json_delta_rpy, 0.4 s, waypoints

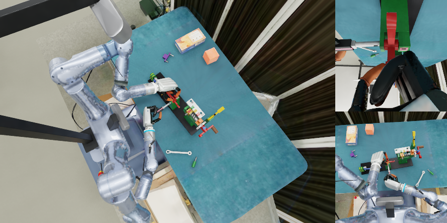R 271 -2 123, 59 7 -80, -13 99 -1, 17, tips -34 96 110, -58 112 138, -43 77 79, -57 76 66, -73 78 56. L 373 10 166, 10 -76 -65, 99 13 0, 20, tips 12 96 117, 35 120 140, 30 83 80, 44 81 69, 59 84 56. Camera 197 -224 1051, 12 20 -97, 87 -50 0

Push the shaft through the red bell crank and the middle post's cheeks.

{"right": {"position": {"x": 3.6, "y": -0.9, "z": -2.6}, "rotation": {"roll": -0.1, "pitch": 0.0, "yaw": -0.1}, "grip": 0.00, "thumb": {"thumb_x": -0.4, "thumb_y": -0.4, "thumb_z": 0.8}, "index": {"index_x": 0.1, "index_y": -0.8, "index_z": -0.3}}, "left": {"position": {"x": 0.0, "y": 0.1, "z": -0.4}, "rotation": {"roll": 0.1, "pitch": 0.3, "yaw": 0.0}, "grip": 0.00, "thumb": {"thumb_x": 0.4, "thumb_y": -0.8, "thumb_z": 1.3}, "index": {"index_x": 0.0, "index_y": -0.3, "index_z": -0.1}}}
